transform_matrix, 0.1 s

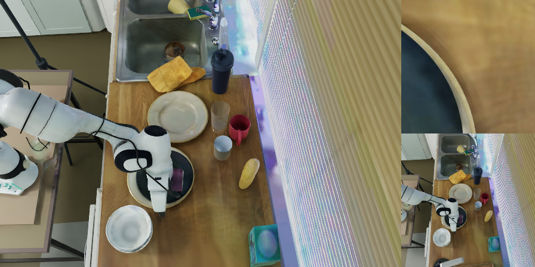R 608 -249 56, -3 -49 -87, -3 -87 49, 40. Camera 715 -569 1207, 4 47 -88, 100 -8 0
matrix: 0.999 -0.035 -0.033 0.608 -0.047 -0.868 -0.494 -0.249 -0.012 0.495 -0.869 0.056; gripper: 0.040

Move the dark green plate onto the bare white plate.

matrix: 0.999 -0.035 -0.012 0.610 -0.037 -0.867 -0.496 -0.252 0.007 0.496 -0.868 0.051
